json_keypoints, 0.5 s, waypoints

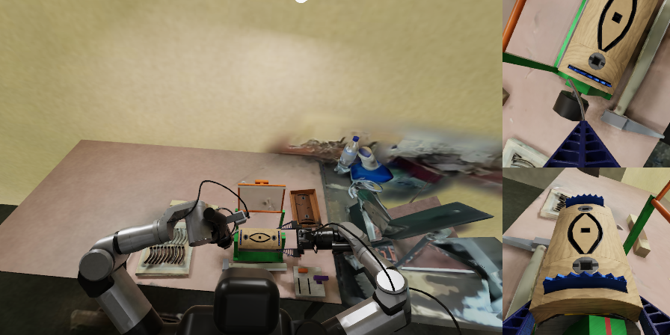R 391 -156 146, 8 96 -26, 95 0 31, 84. L 357 49 234, 35 -32 -88, -88 -42 -20, 2. Camera -91 -22 1077, 70 -1 -71, 2 -100 3
{"right": {"points": [381.9, -271.4, 176.5, 341.8, -156.0, 129.7, 440.8, -155.5, 161.9]}, "left": {"points": [314.9, 86.5, 339.7, 347.4, 44.1, 231.7, 366.5, 53.3, 236.0]}}

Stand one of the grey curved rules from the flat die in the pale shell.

{"right": {"points": [381.9, -271.3, 176.5, 353.2, -155.9, 133.5, 429.4, -155.5, 158.2]}, "left": {"points": [317.7, 8.9, 331.2, 344.2, -38.9, 223.9, 363.3, -36.4, 229.4]}}
